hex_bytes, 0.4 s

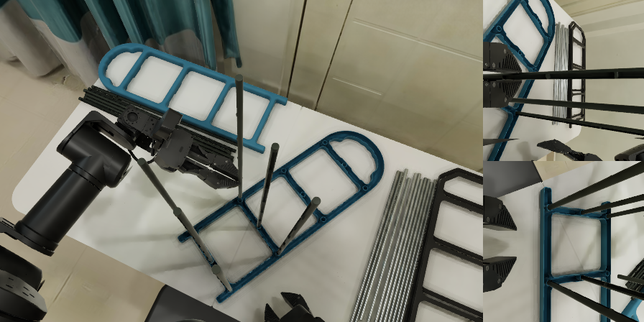R 81 819 2, -33 81 48, 82 0 57, 35. L -16 723 257, 86 41 -30, -34 1 -94, 9. Camera 888, 0 92 39, 100 0 0

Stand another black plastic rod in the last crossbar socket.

800800800800800800AD57AD813834800800800FFF
